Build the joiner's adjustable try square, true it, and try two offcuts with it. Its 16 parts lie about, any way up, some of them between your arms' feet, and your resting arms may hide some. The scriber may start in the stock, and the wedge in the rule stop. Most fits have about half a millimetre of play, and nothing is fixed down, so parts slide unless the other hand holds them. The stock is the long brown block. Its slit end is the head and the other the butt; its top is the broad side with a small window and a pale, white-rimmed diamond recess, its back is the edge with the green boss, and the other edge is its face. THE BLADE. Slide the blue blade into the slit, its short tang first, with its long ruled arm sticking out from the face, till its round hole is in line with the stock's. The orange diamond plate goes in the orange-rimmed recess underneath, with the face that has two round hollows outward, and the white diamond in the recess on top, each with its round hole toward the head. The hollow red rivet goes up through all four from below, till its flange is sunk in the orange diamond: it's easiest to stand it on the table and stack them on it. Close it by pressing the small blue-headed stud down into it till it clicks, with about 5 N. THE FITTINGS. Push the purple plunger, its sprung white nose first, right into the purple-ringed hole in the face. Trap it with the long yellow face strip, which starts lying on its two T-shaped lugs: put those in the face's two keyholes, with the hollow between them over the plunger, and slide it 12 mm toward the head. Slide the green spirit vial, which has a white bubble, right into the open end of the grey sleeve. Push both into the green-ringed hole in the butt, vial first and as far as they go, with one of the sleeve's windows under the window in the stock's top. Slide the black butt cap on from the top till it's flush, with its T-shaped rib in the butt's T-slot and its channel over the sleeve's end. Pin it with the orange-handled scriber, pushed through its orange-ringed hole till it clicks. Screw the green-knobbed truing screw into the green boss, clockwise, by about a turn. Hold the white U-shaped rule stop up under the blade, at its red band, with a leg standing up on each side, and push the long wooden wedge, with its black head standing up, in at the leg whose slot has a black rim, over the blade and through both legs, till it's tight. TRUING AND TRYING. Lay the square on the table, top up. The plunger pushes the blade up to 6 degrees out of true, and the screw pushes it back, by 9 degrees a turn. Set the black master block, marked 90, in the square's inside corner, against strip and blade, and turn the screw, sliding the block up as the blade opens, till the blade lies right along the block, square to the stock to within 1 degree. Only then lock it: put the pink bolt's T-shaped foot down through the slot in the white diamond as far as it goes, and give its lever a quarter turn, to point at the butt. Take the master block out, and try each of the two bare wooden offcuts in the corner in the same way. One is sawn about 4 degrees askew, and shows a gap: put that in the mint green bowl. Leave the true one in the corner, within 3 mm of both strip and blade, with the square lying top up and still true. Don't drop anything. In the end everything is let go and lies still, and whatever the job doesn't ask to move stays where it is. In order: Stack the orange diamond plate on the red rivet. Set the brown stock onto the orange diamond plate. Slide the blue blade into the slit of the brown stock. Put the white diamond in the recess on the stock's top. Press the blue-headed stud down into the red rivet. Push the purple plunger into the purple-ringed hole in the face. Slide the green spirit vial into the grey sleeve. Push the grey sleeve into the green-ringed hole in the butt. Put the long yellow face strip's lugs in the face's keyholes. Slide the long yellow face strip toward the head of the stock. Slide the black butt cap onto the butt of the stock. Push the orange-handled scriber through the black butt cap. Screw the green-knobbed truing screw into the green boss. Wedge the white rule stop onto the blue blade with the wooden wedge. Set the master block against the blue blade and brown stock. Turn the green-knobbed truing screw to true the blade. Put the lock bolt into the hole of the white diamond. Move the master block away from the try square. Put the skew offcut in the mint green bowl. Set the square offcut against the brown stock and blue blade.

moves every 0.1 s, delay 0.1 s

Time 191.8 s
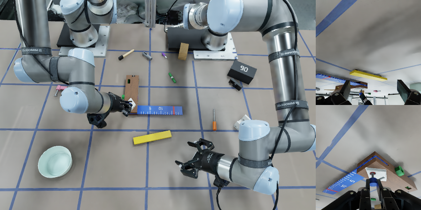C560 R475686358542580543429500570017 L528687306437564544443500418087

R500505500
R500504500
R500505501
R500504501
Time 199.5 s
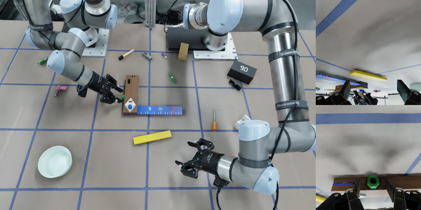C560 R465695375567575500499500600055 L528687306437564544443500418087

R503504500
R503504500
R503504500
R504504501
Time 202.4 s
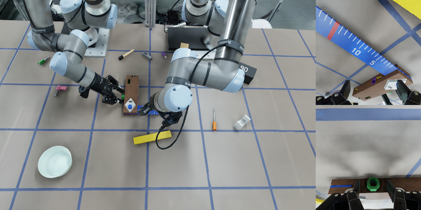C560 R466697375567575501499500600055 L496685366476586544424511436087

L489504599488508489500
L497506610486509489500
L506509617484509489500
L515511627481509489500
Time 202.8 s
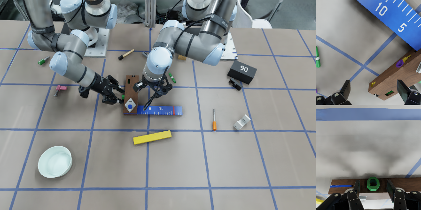C560 R466697375567575501499500600055 L493686393488593535420512441087

L515509601484507492500
L523511601483507493500
L530513597483506494500
L537515598482506495500
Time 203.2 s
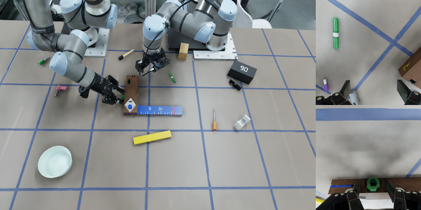C560 R466697375567575501499500600055 L497689416496597524418510444087

L543516594482506496500
L544516584483505498500
L542515571485504499500
L537513556488503500500
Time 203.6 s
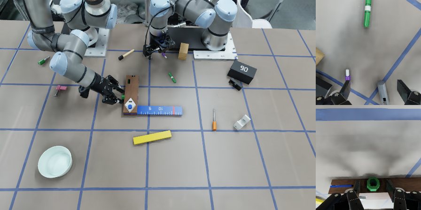C560 R466697375567575501499500600055 L508693441500600508415504448087

L528510539491502500500
L518506525494501500500
L511504514497501500500
L505502507
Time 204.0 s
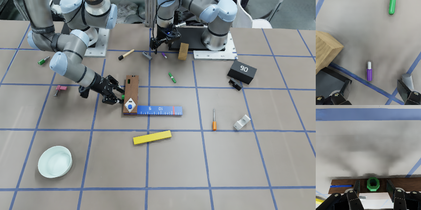C560 R466697375567575501499500600055 L514695450500600501414501449087

L503501503
L501500502
hold
hold
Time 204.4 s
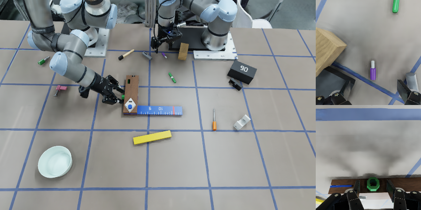C560 R466697375567575501499500600055 L515695451500600500414500449087

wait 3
L500502500500500500460
L500504500500500500460
L499506500500500500460
L499506500
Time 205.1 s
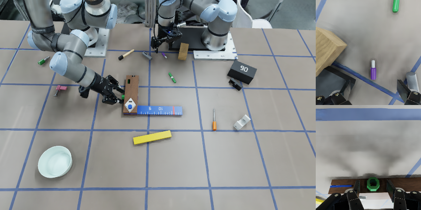C560 R466697375567575501499500600055 L515696451500600500414500449071

L499506500500500500461
L499505500500499500476
L499505500500499500485
L499505500500500500485
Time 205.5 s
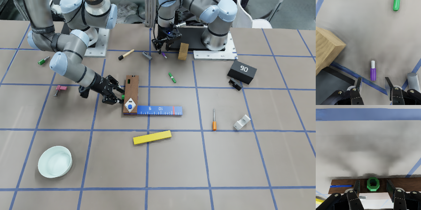C560 R466697375567575501499500600055 L515697451500600500414500449040

L499505500
L499504500
L499504500
L500504500
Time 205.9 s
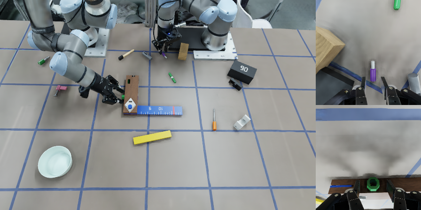C560 R466697375567575501499500600055 L515698451500600500414500449032

L500504500
L500504500
L500505500
L500505500
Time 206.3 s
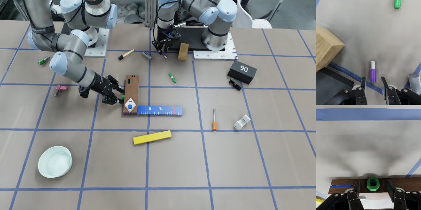C560 R466697375567575501499500600055 L515699451500600500414500449032

L500504500
L500503500
L500502500
L500502500
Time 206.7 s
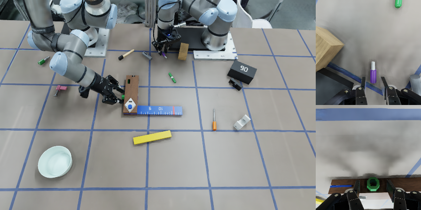C560 R466697375567575501499500600055 L515700451500600500414500449032

hold
hold
hold
hold
